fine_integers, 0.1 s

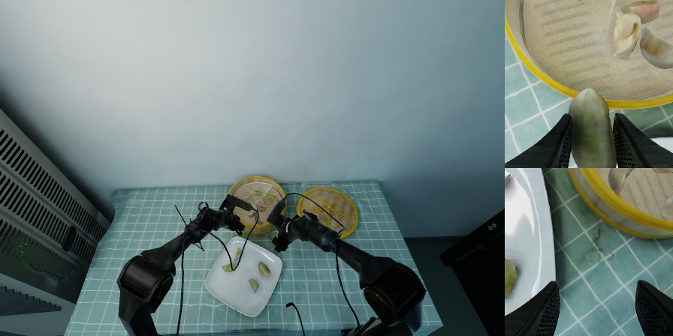R 315 -91 121, 32 22 -92, 78 -61 12, 54. L 399 87 105, 46 -20 -86, -49 -87 -7, 29. Camera -80 -1 950, 66 0 -75, -3 -100 -3
31534,-9138,12064,-27012,-13598,-6016,5433,39935,8665,10487,28620,-7833,7928,2856

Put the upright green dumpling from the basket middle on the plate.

39329,-10660,12948,-25212,-16018,-6700,5526,34284,8914,11286,25904,-12164,8050,2396
